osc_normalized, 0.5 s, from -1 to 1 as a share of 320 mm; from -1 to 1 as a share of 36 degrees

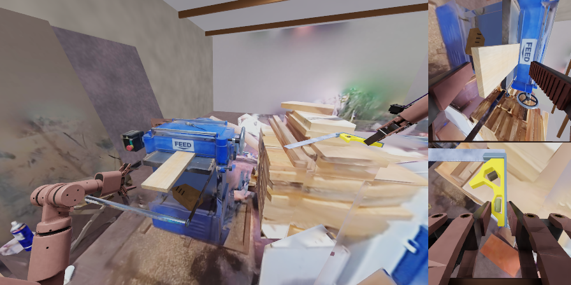R 514 -542 1178, 51 15 -85, 37 -93 6, 24. L 636 386 936, 87 -20 -46, 45 -10 89, 80. Base. Camera 48 -1 1366, 92 1 -39, 0 -100 -1

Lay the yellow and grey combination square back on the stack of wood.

[0.000, 0.000, 0.000, 0.000, 0.000, 0.000, 1.00, 0.000, 0.000, 0.000, 0.000, 0.000, 0.000, -1.00, -0.022, -0.073, -0.034]
